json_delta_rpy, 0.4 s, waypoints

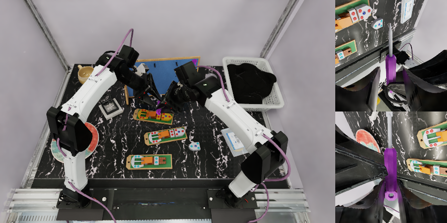R 296 -9 254, 32 56 -76, -26 -72 -64, 17. L 334 8 250, 0 -71 -71, 17 -70 70, 35. Camera -124 -21 889, 54 -2 -84, 0 -100 2

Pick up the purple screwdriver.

{"right": {"rotation": {"roll": -0.1, "pitch": -0.1, "yaw": 0.1}, "grip": 0.00}, "left": {"position": {"x": -1.1, "y": -11.0, "z": -10.7}, "rotation": {"roll": 0.0, "pitch": 0.0, "yaw": -0.1}, "grip": 0.42}}
